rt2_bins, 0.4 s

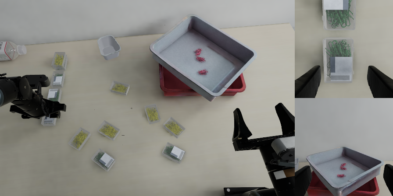R 189 -295 259, 100 3 3, 3 -100 0, 100. L 347 292 46, 15 -2 -99, -8 -100 0, 62. Camera -3 -4 721, 49 -6 -87, -11 -99 1

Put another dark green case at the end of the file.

0 128 128 128 128 128 128 0 111 86 133 129 127 78 98
